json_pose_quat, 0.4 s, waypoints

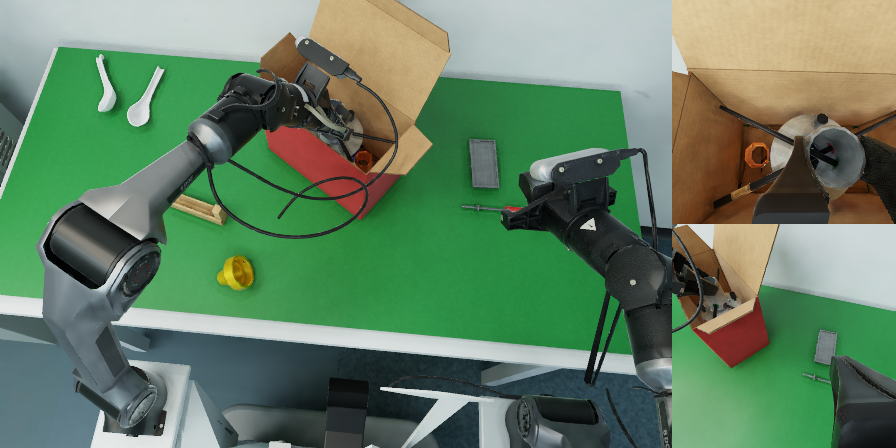R 295 -243 254, 77 27 -57, 32 -95 0, 0. L 450 35 172, 52 -40 -76, -60 -80 1, 46. Camera -30 1 861, 38 2 -93, 7 -100 0
{"right": {"position": [0.295, -0.243, 0.254], "rotation": [0.076, -0.875, -0.146, -0.456], "gripper": 0.000}, "left": {"position": [0.450, 0.035, 0.172], "rotation": [0.113, 0.890, -0.296, 0.328], "gripper": 0.046}}

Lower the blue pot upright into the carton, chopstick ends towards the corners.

{"right": {"position": [0.294, -0.243, 0.254]}, "left": {"position": [0.447, 0.034, 0.166], "rotation": [0.110, 0.890, -0.304, 0.320], "gripper": 0.006}}
